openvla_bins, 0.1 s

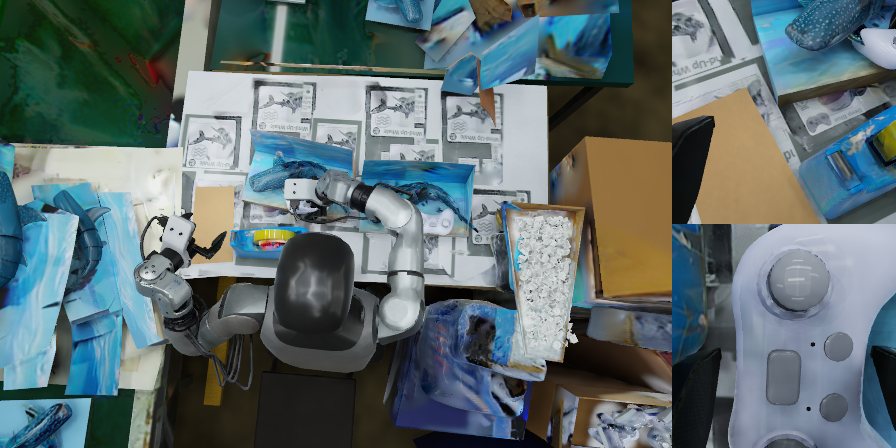R -69 -48 1089, -41 24 88, 5 -96 29, 64. L -281 4 931, 40 -58 70, 88 47 -12, 82. Camera 1111, 0 -19 -98

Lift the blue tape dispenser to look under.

132 126 117 128 128 128 198 128 128 128 128 128 128 255
